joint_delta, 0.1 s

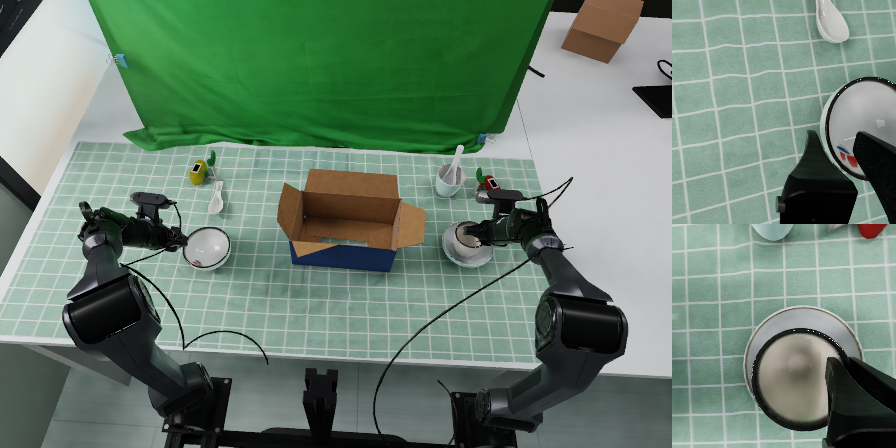R joints -5 97 -61 5 35 -10, 393 -323 86, 41 2 -91, 0 -100 -2, 8. L joints 34 94 -58 -34 49 62, 329 407 85, 39 -22 -89, -17 -97 16, 34. Camera -121 29 938, 52 1 -85, 6 -100 3

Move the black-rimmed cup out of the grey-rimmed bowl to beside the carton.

R502470459490559513492 L500500500500500500501
